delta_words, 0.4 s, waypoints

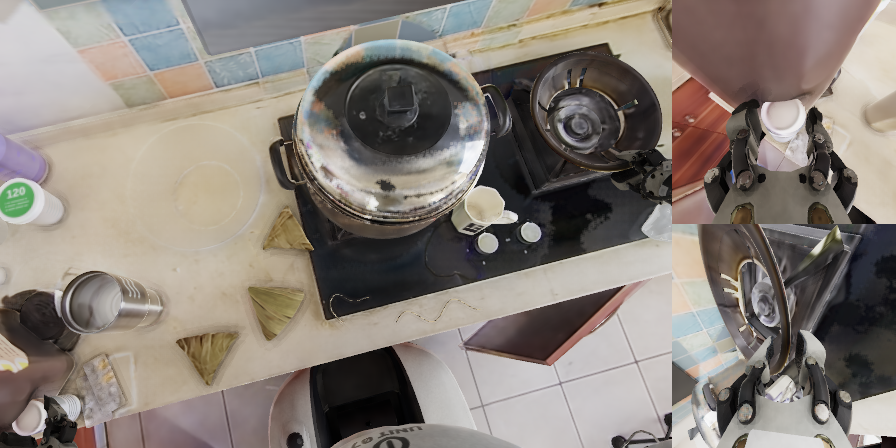R 549 773 305, -21 72 66, 36 69 -63, 29. L -504 771 -149, -68 42 60, 66 0 75, 59. Camera 863, 0 97 23, 100 0 0

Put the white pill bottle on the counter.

R right 8 up 33 near 27 tipnear 1 open 1 L right 9 up 6 near 7 tipaway 0 close 25
